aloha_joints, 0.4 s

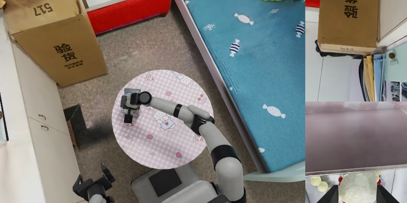R joints -43 10 -48 -67 -56 -16 -73, 547 -7 44, 15 1 -99, 56 82 9, 30. L joints 52 70 126 -142 5 -66 -68, 281 259 378, 78 -1 -62, -3 100 -4, 89. Camera 159 65 1291, 27 -15 -95, -48 -88 0
[0.902, 1.230, 2.193, -2.474, 0.090, -1.157, -1.179, 0.99, -0.752, 0.180, -0.840, -1.171, -0.969, -0.276, -1.277, 0.33]

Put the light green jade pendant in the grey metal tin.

[0.902, 1.230, 2.193, -2.474, 0.090, -1.157, -1.179, 0.99, -0.745, 0.167, -0.836, -1.152, -0.983, -0.290, -1.256, 0.50]
